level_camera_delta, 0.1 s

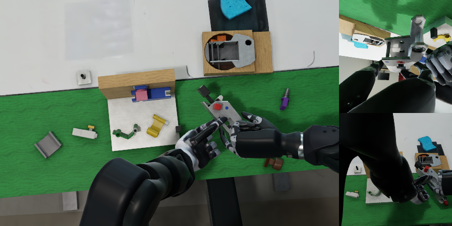R 149 1076 118, -43 58 69, -82 7 -56, 53, tips 6 88 174, 8 158 188, -6 94 121, -25 98 124, -43 98 120. L 117 1082 126, 76 5 65, -15 98 10, 39, tips 4 111 164, 5 173 168, 14 113 108, 34 116 106, 51 119 104. Camera 1218, 0 99 13, 100 0 0

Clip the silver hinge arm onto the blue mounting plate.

R507484494499500500507t500501500i500500500l500500500 L500497502501500500461i500500500
